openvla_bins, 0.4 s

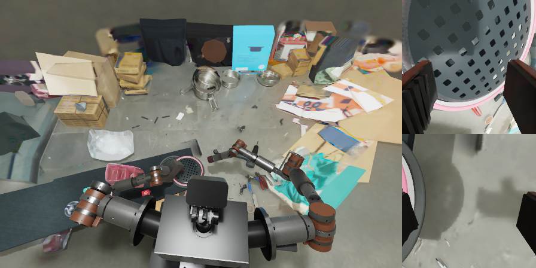R 89 171 1482, -35 21 91, 89 -21 40, 71. L -144 257 1399, 38 24 89, 65 -76 -8, 45. Camera 1540, 2 -57 -82

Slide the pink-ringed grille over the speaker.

147 130 132 133 139 137 254 140 125 130 119 116 121 158
